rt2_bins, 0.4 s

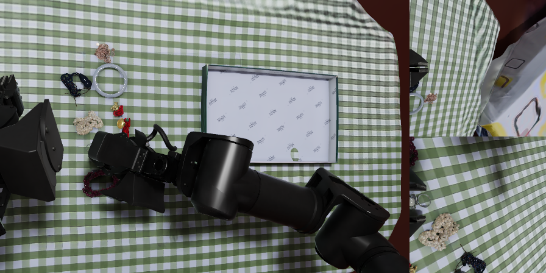R 298 156 27, 20 55 -81, 94 -34 0, 30. L 387 294 240, 70 -7 -71, 8 -98 18, 0. Camera 300 204 867, 3 -31 -95, 0 -95 31

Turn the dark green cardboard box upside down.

0 130 115 182 115 100 171 191 130 115 123 121 136 135 255
